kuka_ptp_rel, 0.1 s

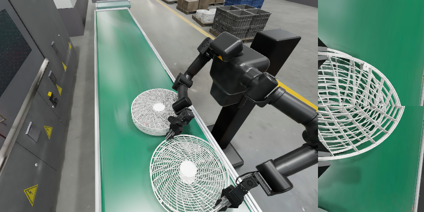R joints -35 -5 66 -91 -76 31 -69, 445 131 112, 67 17 -72, 23 -97 -1, 7. L joints 63 61 37 -108 78 21 13, 335 574 109, 67 16 -72, 24 -97 1, 7. Camera 655 615 973, -20 -66 -72, -95 30 0

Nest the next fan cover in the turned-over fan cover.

R: PTP_REL {A1 0.14, A2 0.32, A3 0.45, A4 1.02, A5 0.65, A6 -0.65, A7 0.76}
R: GRIP(0.0)
L: PTP_REL {A1 -0.80, A2 0.36, A3 -1.69, A4 1.07, A5 -0.28, A6 -1.10, A7 -0.35}
L: GRIP(0.0)
